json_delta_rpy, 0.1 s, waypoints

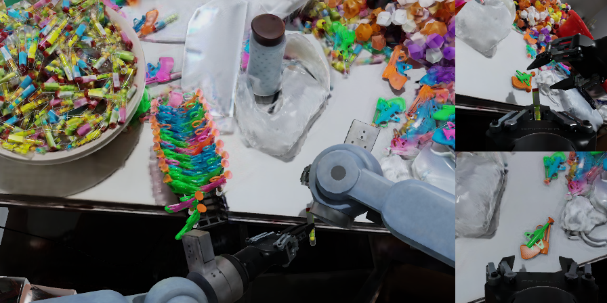R 582 -121 63, 37 -7 -93, -32 -94 -5, 72. L 512 -79 54, 64 -67 -37, -29 -66 69, 10. Camera 112 24 1093, 46 4 -89, 9 -100 0

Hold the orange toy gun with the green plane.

{"right": {"position": {"x": 1.4, "y": 2.8, "z": -5.1}, "rotation": {"roll": -0.1, "pitch": -0.2, "yaw": -1.1}, "grip": 0.70}, "left": {"position": {"x": -3.9, "y": 3.4, "z": -2.3}, "rotation": {"roll": -1.5, "pitch": -1.0, "yaw": 0.0}, "grip": 0.00}}
